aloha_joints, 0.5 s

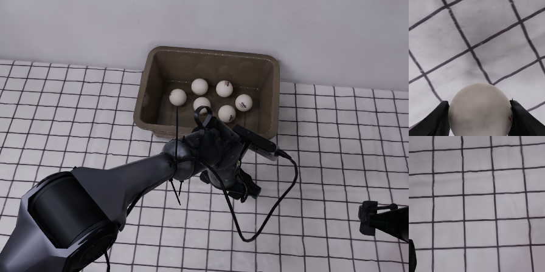R joints -1 66 -36 1 34 -2, 274 -293 144, 49 1 -87, 1 -100 0, 100. L joints -42 121 -89 -2 51 -14, 338 -5 48, 11 -11 -99, -44 -90 5, 39. Camera 2 8 815, 50 5 -86, 11 -99 0
[-0.741, 2.116, -1.558, -0.035, 0.893, -0.253, 0.39, -0.011, 1.158, -0.628, 0.024, 0.586, -0.027, 1.00]

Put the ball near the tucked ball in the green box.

[-0.689, 2.047, -1.618, -0.030, 0.979, -0.272, 0.35, -0.011, 1.158, -0.628, 0.024, 0.586, -0.027, 1.00]
